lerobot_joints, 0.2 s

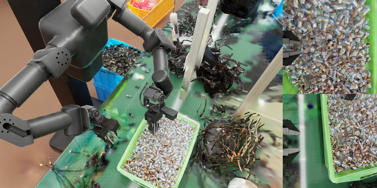R joints -30 -90 78 -145 -104 1 -55, 258 -269 133, 43 0 -90, -9 -99 -5, 29. L joints -60 11 -78 -78 123 36 57, 426 -134 121, 19 -35 -92, -29 -91 29, 15. Camera 592 -646 1133, -25 55 -79, 91 42 0
{"right_j1.pos": -29.8, "right_j2.pos": -90.2, "right_j3.pos": 77.5, "right_j4.pos": -145.2, "right_j5.pos": -103.5, "right_j6.pos": 1.4, "right_j7.pos": -55.5, "right_grip.pos": 27, "left_j1.pos": -59.8, "left_j2.pos": 10.6, "left_j3.pos": -78.2, "left_j4.pos": -77.8, "left_j5.pos": 123.5, "left_j6.pos": 35.7, "left_j7.pos": 57.3, "left_grip.pos": 14}

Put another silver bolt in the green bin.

{"right_j1.pos": -29.8, "right_j2.pos": -90.2, "right_j3.pos": 77.5, "right_j4.pos": -145.2, "right_j5.pos": -103.5, "right_j6.pos": 1.4, "right_j7.pos": -55.5, "right_grip.pos": 27, "left_j1.pos": -59.7, "left_j2.pos": 9.6, "left_j3.pos": -78.3, "left_j4.pos": -76.3, "left_j5.pos": 123.2, "left_j6.pos": 35.4, "left_j7.pos": 56.5, "left_grip.pos": 0}
